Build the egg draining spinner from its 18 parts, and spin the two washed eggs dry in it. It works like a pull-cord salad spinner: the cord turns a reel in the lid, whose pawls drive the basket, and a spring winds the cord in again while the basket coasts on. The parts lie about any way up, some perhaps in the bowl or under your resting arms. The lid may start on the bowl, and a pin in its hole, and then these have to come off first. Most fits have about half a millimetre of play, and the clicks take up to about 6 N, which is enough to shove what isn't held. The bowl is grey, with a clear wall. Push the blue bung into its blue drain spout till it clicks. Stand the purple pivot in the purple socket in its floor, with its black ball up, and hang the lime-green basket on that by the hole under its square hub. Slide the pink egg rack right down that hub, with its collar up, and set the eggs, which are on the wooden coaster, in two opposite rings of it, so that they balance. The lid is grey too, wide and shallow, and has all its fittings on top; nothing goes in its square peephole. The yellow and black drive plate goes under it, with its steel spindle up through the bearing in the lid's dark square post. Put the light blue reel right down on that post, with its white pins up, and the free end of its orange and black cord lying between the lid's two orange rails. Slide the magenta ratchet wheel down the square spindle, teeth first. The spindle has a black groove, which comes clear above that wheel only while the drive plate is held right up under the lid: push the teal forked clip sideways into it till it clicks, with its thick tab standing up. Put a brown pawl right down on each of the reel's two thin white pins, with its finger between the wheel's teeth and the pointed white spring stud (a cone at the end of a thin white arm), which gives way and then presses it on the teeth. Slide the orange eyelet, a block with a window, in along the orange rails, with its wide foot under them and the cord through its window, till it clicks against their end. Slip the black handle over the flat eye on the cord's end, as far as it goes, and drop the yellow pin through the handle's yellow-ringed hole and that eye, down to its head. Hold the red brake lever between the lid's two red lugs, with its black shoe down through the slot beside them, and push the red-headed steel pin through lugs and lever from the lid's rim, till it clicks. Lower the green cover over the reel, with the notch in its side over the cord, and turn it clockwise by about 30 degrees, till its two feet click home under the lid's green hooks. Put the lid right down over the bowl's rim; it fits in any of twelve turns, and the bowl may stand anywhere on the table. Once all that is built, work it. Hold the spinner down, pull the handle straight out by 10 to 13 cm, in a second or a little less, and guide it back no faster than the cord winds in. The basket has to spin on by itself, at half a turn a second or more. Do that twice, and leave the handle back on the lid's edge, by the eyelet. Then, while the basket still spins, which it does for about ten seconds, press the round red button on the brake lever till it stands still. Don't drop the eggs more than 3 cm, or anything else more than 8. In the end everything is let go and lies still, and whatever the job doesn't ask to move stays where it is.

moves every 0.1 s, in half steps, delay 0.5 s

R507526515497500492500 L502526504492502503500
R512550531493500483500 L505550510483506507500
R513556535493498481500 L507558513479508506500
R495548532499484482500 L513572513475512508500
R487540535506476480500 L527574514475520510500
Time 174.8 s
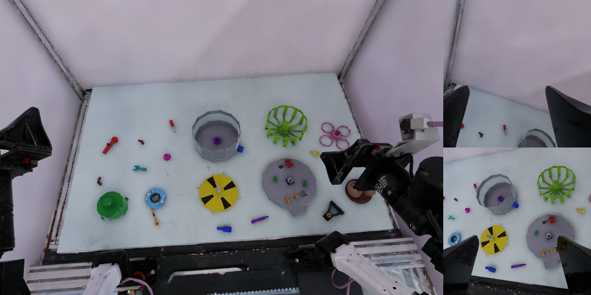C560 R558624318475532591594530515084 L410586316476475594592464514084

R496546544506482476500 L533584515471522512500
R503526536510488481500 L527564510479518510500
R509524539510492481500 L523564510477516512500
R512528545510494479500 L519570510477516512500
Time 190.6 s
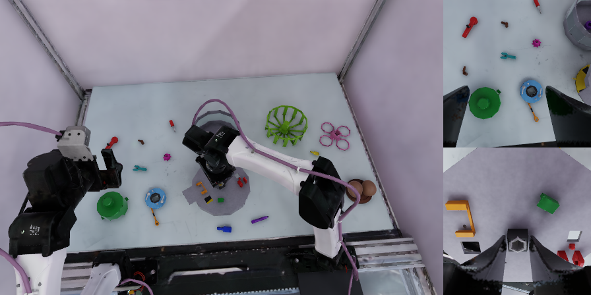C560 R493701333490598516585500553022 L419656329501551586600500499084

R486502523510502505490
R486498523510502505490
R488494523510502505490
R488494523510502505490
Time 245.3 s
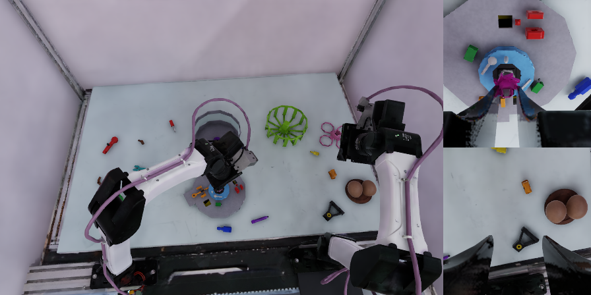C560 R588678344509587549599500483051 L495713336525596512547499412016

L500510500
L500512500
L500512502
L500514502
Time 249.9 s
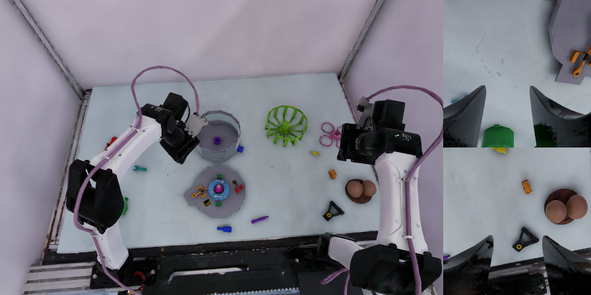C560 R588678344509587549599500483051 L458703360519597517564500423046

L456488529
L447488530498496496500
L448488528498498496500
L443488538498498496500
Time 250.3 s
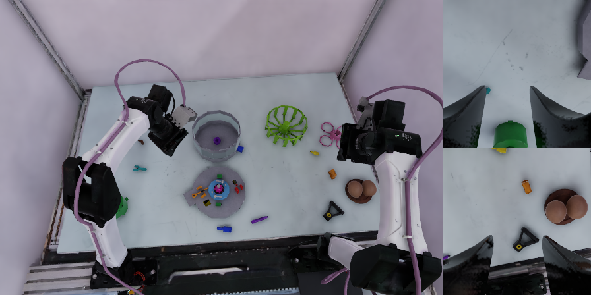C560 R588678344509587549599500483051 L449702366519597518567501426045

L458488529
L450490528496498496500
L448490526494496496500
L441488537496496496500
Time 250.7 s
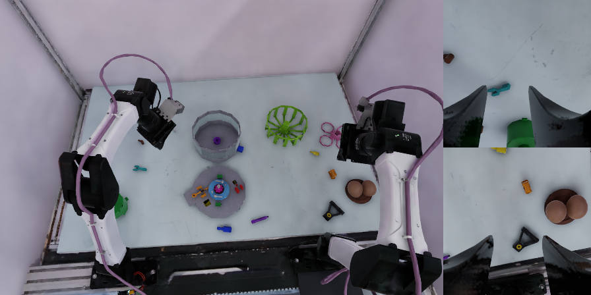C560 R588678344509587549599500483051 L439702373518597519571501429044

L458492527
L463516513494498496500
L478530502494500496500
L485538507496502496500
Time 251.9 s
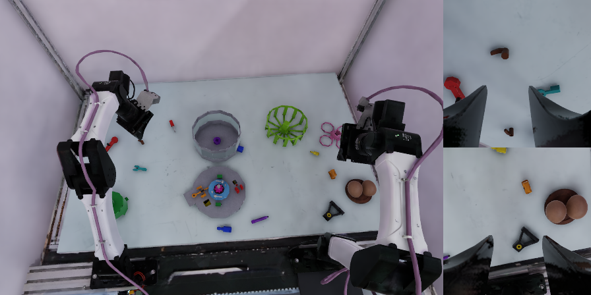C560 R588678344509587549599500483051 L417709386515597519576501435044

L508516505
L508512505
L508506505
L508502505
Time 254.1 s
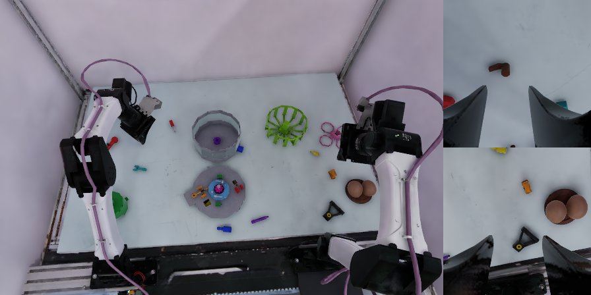C560 R588678344509587549599500483051 L418719387518597518576498435044

L505514508
L505514506
L505514506
L505510506
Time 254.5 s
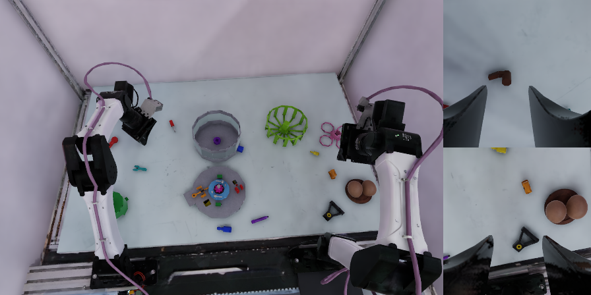C560 R588678344509587549599500483051 L418722388518597518576498435044

L505506506
L506502504
L506500504
L506500502
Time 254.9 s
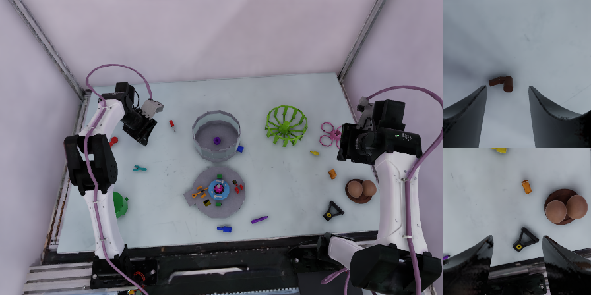C560 R588678344509587549599500483051 L418724388518597518576498435044

L506498504
L506498502
L504498502
hold
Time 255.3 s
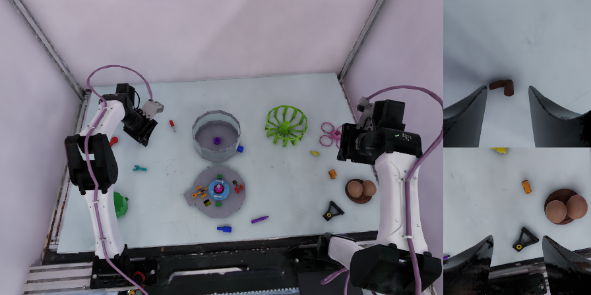C560 R588678344509587549599500483051 L418726389518597519576498435044

hold
L496498500
L496498500
L496498500
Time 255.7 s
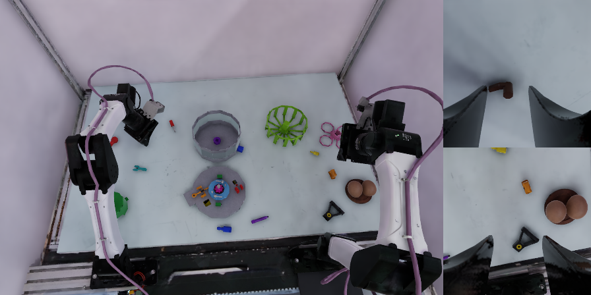C560 R588678344509587549599500483051 L419726389518596519575499434044

hold
L498496500500500500460
L498496502500500500460
L498496500500500500469
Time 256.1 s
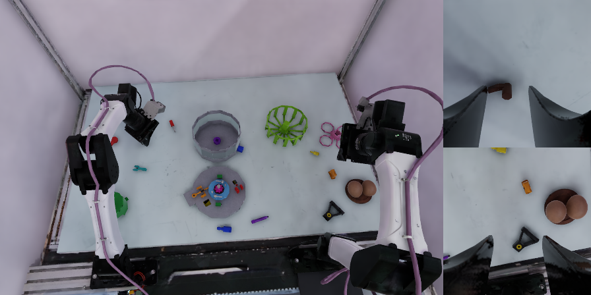C560 R588678344509587549599500483051 L419726389518597519575499434044

L498496502500500500491
L498496502500500500491
L500496500500500500491
L500496500
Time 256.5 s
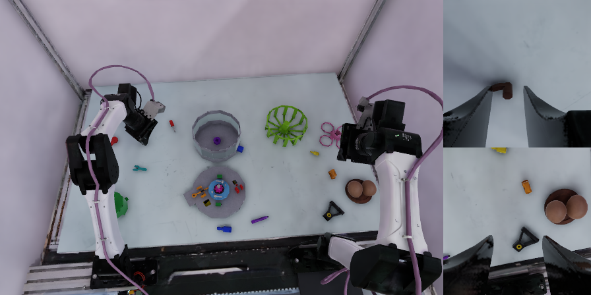C560 R588678344509587549599500483051 L419726389517597519575500434021

L500496500
hold
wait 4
L500488500
L500478500
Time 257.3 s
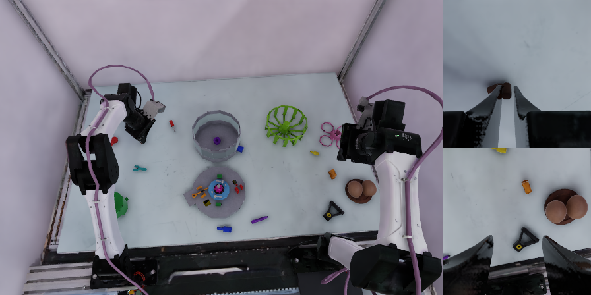C560 R588678344509587549599500483051 L419725389517597519575500434010

L506460496
L513446493
L536450475500496500491
L561452461502494498491
L580456452502492498491
L588456453506492498491
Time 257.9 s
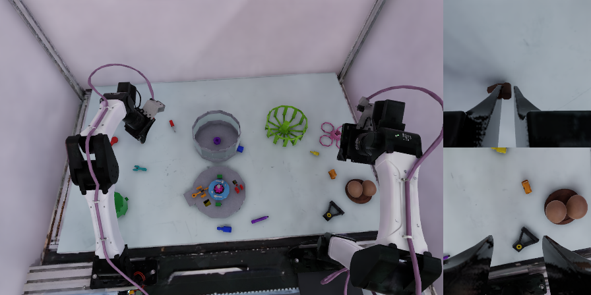C560 R588678344509587549599500483051 L419724389517597519575500434010

L585458465510488499491
L581464464510486499491
L558472475508488499491
L560472477510488499491
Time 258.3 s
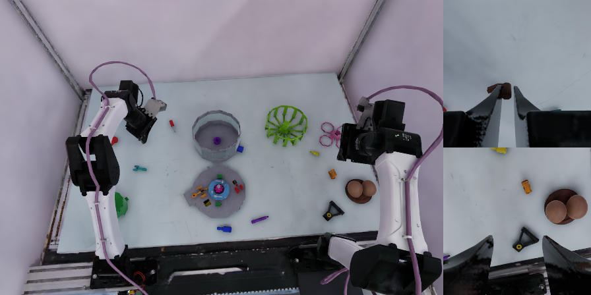C560 R588678344509587549599500483051 L423721385517597516576498435010

L562472473510486499491
L573470462508486499491
L565470471510490499491
L566468473510488499491
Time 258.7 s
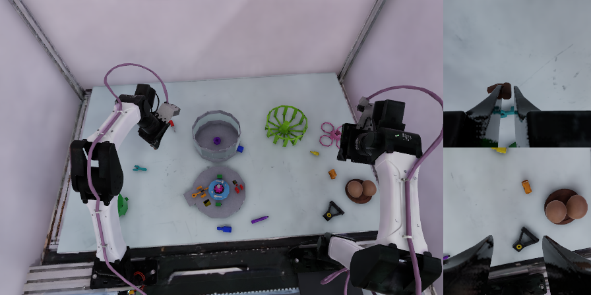C560 R588678344509587549599500483051 L436717378516597516577497436010

L565472471510486499491
L571472464508484499491
L559476471508488499491
L563472469508488497491
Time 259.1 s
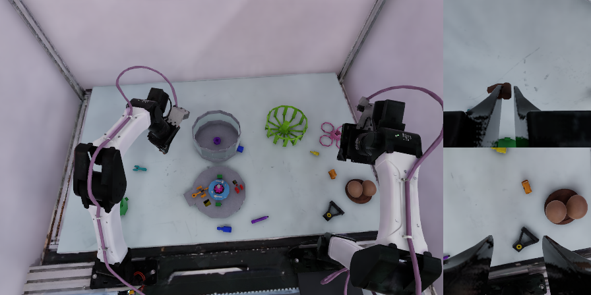C560 R588678344509587549599500483051 L446715372515598516579498439010

L561472467508486499491
L571472460506484498491
L559474467506488498491
L559474463506488498491
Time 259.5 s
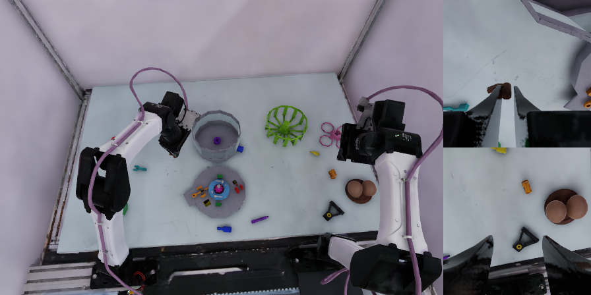C560 R588678344509587549599500483051 L456713367514598517581499442010

L557472462506486498491
L566468457506484498491
L557468462506488498491
L559464465506488496491
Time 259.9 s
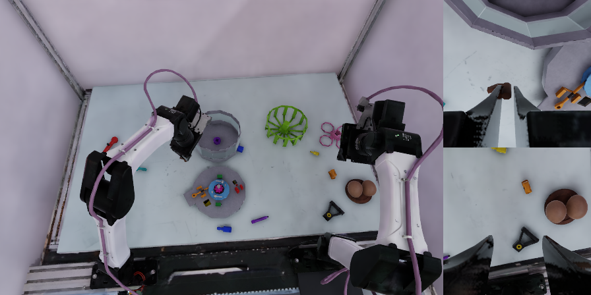C560 R588678344509587549599500483051 L467711361513597519583500445010

L559462469506486496491
L569462463506484496491
L559468467506488498491
L557476464504488498491
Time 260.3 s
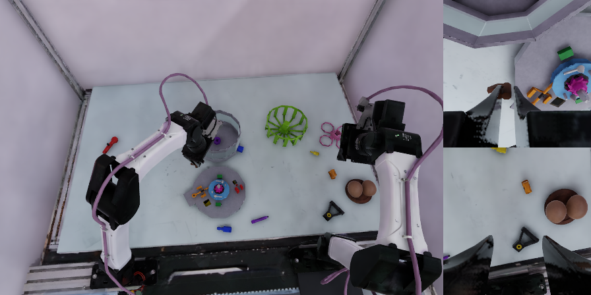C560 R588678344509587549599500483051 L476710355512597519585500448010

L547486468502486502491
L546490472502486502491
L546494474502488502491
L532514478500490504491
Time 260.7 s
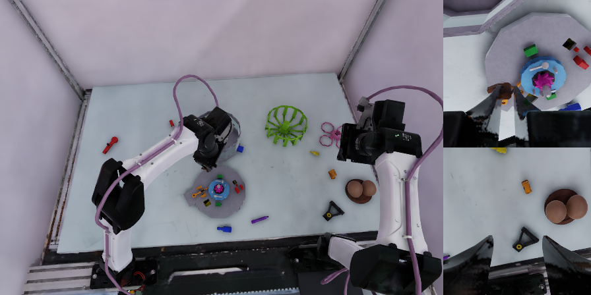C560 R588678344509587549599500483051 L486706350512597521587500451010

L517524485500490504491
L511530493500492504491
L506526496502494504491
L504528498
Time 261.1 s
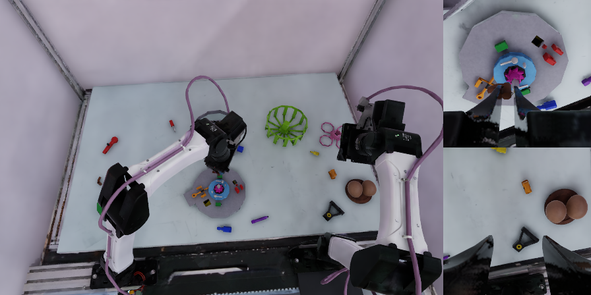C560 R588678344509587549599500483051 L495702345513596523589499454010

L504532498
L504536500
L504538502
L504536502
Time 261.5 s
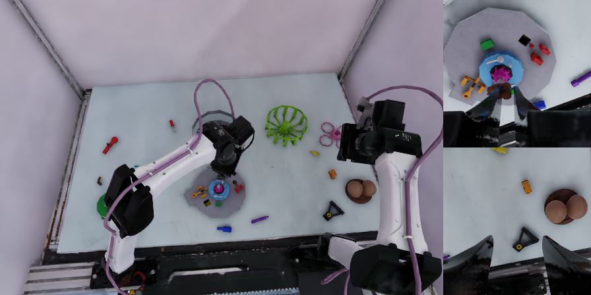C560 R588678344509587549599500483051 L498703342512597522590499457010

L506530504
L506524504
L506518504
L504518502
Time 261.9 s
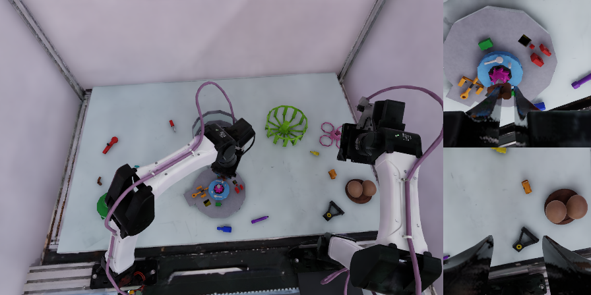C560 R588678344509587549599500483051 L498705342511597522591500458010

L504518502
L502518502
L502516500
L502510500
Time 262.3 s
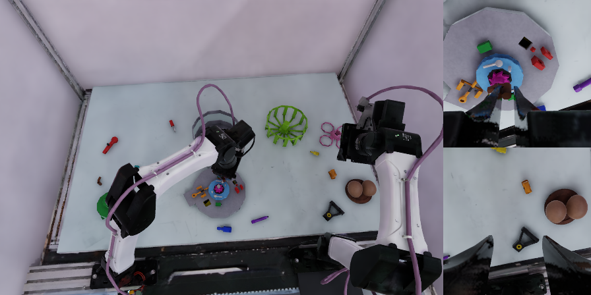C560 R588678344509587549599500483051 L499707342511597522591500458010

L502504502
hold
hold
hold
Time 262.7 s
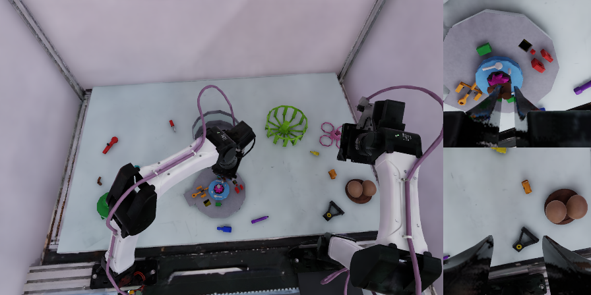C560 R588678344509587549599500483051 L499709342510597523591500458010

hold
L498504498
L498508498496500500491
L500512498
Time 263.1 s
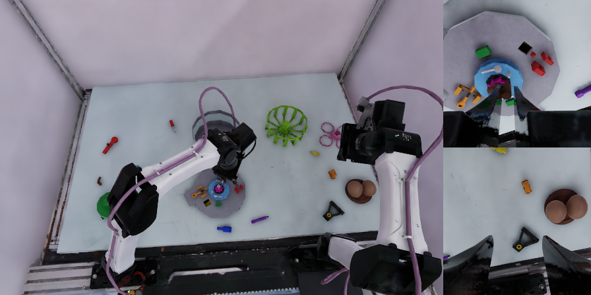C560 R588678344509587549599500483051 L499710342510597524591501458010

L500514498496500502491
L500514498
L500514498
L502508498
L502506498
hold
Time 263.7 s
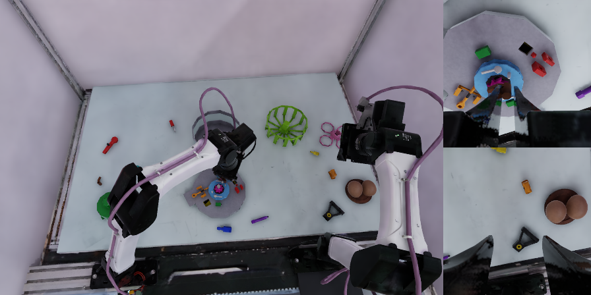C560 R588678344509587549599500483051 L499711342509597523591501458010

hold
hold
hold
L500502498
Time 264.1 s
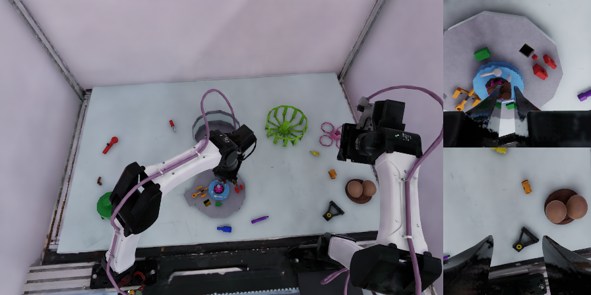C560 R588678344509587549599500483051 L499712342509597523591502458010

L500502498
hold
hold
hold
L498500500500498496491
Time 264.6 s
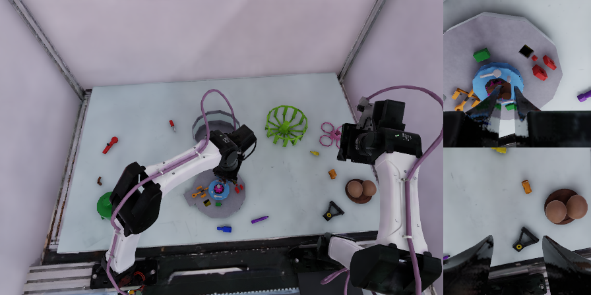C560 R588678344509587549599500483051 L499712342509597523591502458010

L496502502
L496502502501498492491
L500494506505498490491
L502490506505500490491
L504490504503500492491
L502490504502500494491
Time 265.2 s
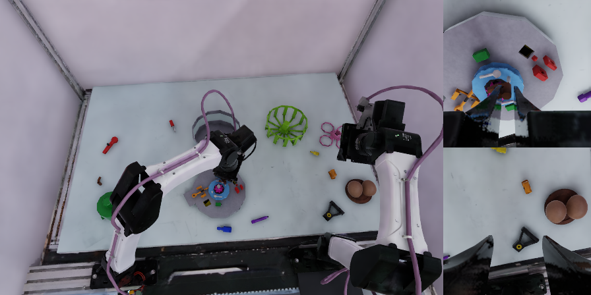C560 R588678344509587549599500483051 L499714342508597522591502458010

L502490504502500494491
L502490504
L502490504
L504490504
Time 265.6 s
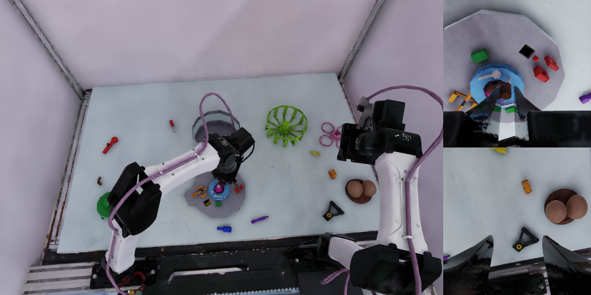C560 R588678344509587549599500483051 L499715341510597522591500458010

L504490502
L502490502
L498492502
L498492502
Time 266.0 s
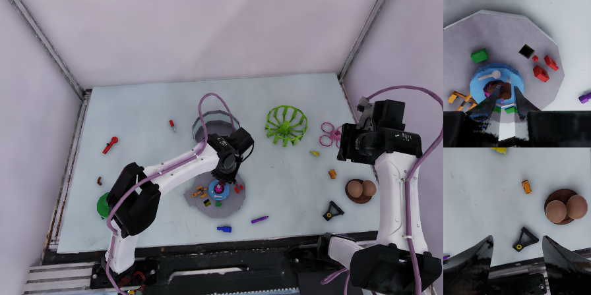C560 R588678344509587549599500483051 L499715341511597523591499458010

L498492502
L498492502
L498492502
L498494500
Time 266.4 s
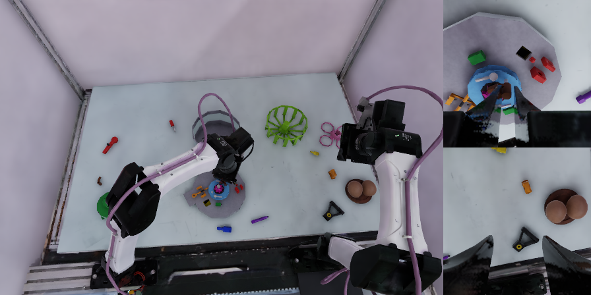C560 R588678344509587549599500483051 L499715341513597523591498458010

hold
hold
hold
L496500500
L496500502
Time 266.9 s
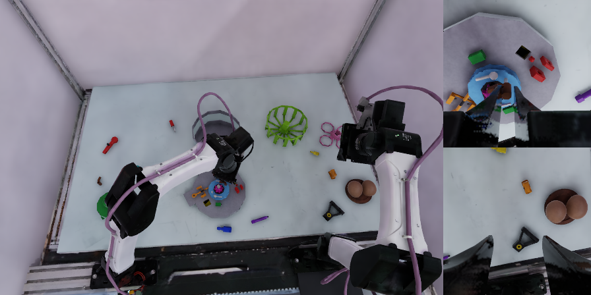C560 R588678344509587549599500483051 L500714341513596523591497458010

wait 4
L498502502
L498504502
L500506502
L500508500
L500510500
L500512500
L500514500
L500516502
L500514502
L502512502
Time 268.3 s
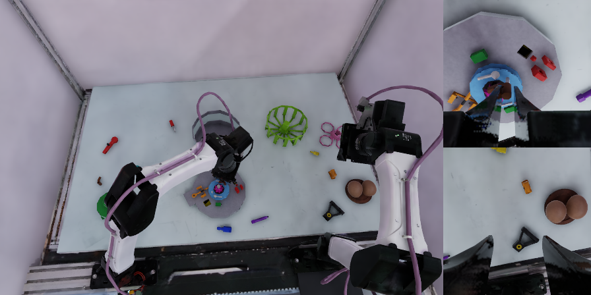C560 R588678344509587549599500483051 L499714341513596523591498458010

L502512502
L502512502
L502512502
L502508502
L502506500
L500506500
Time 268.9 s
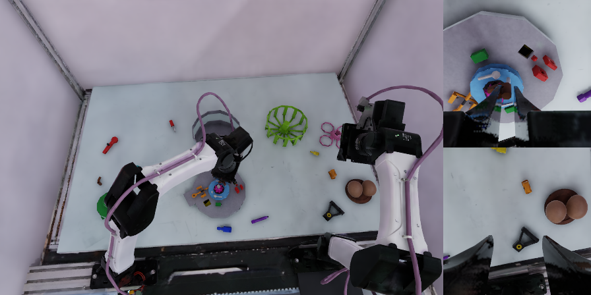C560 R588678344509587549599500483051 L499714341513597523591498458010

L498506498
L498504500
L500504498
hold
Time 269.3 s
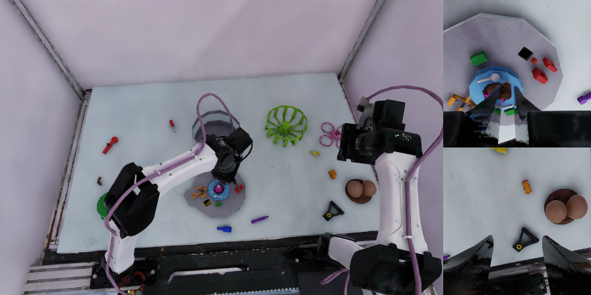C560 R588678344509587549599500483051 L499715342513596523591497458010

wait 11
L498506500
L498508500
L498510500
L498512500
L500516500
L500518500
L500518500
L500516500
L500514500
L500514500
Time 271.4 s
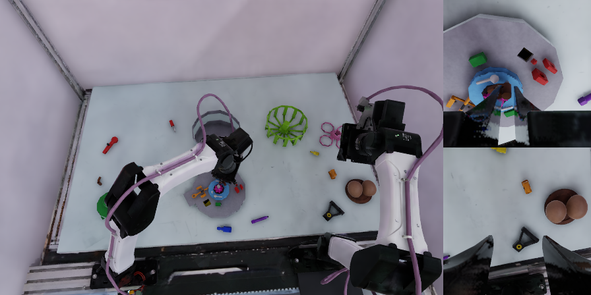C560 R588678344509587549599500483051 L499716342513596523591498458010

L500512500
L500512500
L500500500
hold
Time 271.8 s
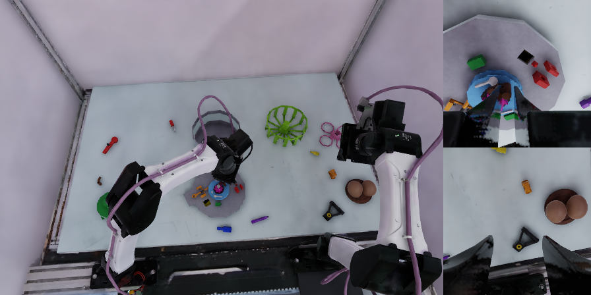C560 R588678344509587549599500483051 L499717342513596523591498458010

L500498500
hold
L500498500500500500531
L500498500500500500531
L500498500500500500528
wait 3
R480500502508486495500 L500488500
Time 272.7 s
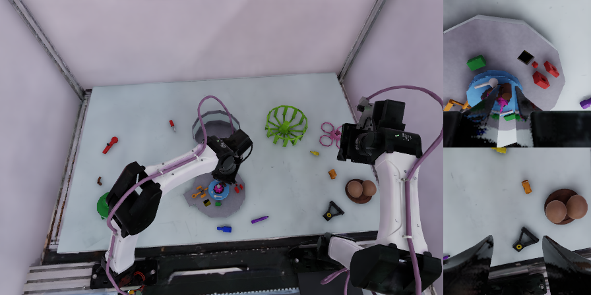C560 R588678344509587549599500483051 L499717342513596523591498458024

R457500505515472489500 L500478500
R442502503523462486494 L498458500
R431496506530454482494 L498440500
R439492513532456480492 L476428502502498498500
R442492517532456478500 L448424502504498498500
R462492519526468482500 L446434500
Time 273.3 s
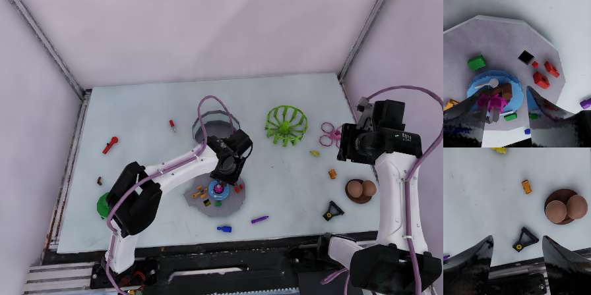C560 R587678344508586550599499484051 L499717342513597523591498458039

R470494518523474484500 L434428501506498496500
R472492518523476484500 L428432496508500497500
R465494515523472484500 L416440493506500498500
R461494515525470484493 L408444493508500499500
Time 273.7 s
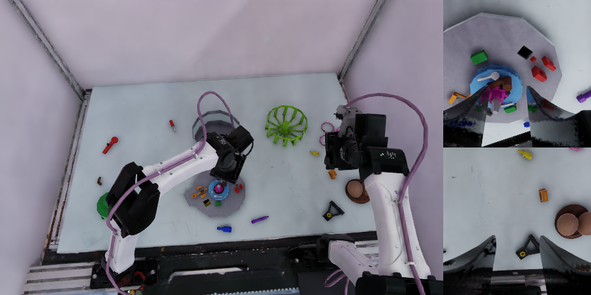C560 R577679342501580560600495506043 L498713342512597522591498459039

R463492515525470484493 L406446500508498497500
R463492515525472484495 L406452500508500497500
R461490515525470484500 L408462501508500495500
R459490515527470484500 L410470497508502495500
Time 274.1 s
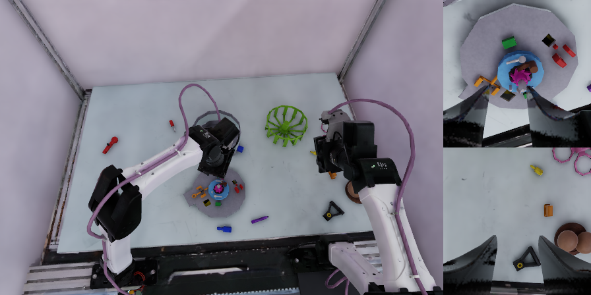C560 R571679343496575566597488520042 L488706343512596525592499462039

R461490515527472486500 L412476497508502495500
R461490517527472486500 L418478501513504493500
R459488517527472486500 L421480508513504491500
R459488517527472486500 L421482508515504491500
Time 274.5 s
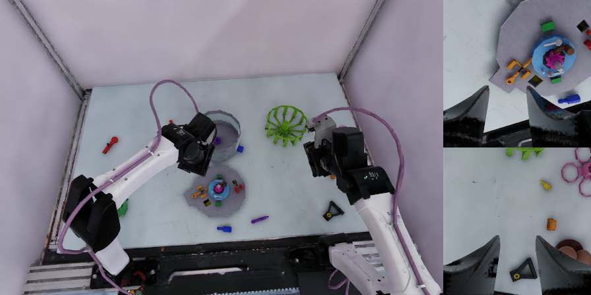C560 R564680343489569571592480534036 L473700344510595528594500465039

R457488515529470486500 L423480510515504491496
R457488515529472486500 L425482510515506491500
R457486515529472486500 L425482510515506491500
R455484514529472486500 L425484512515506491500
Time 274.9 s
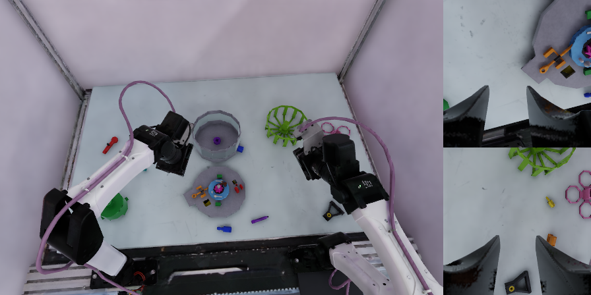C560 R558680344481564575585472545036 L457699344508595530595502469039

R457484515529472488500 L423484512515508491500
R457486515529470488500 L425484512515508491500
R469484514525480492500 L455484510515510493500
R465484511523478492500 L457486511515510493500
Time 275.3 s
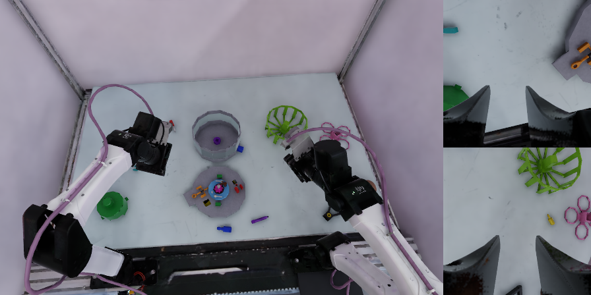C560 R551681344473558577575463555036 L442699344508594533596502473037

R457484509525474492500 L451486510515510493500
R451486508525470492500 L433488513517508493500
R461490507521476494500 L447486512515506493500
R461488509521476494500 L453494512517508493500
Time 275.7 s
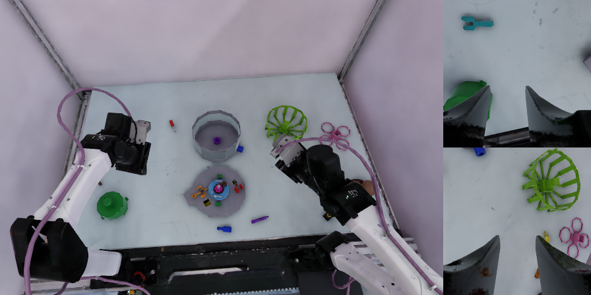C560 R546681345465553577564454561036 L426698345507593535597501477036

R455488508523474494500 L455500514517510493500
R445492506523468492500 L439508515517508493500
R455494504519474493500 L453504516514506495500
R455492504522476496500 L458514519514510495500
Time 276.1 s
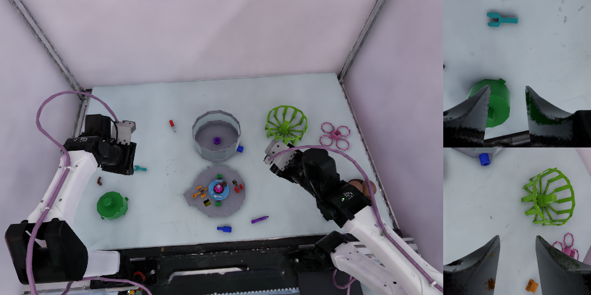C560 R541681345459549577555446564036 L415699345507592537598501479036

R454492504528478496500 L460530521514512495500
R446492504532476497500 L446544520513508493500
R441488505536474497500 L434550519514506495500
R441480509540476499500 L436550525516506495500
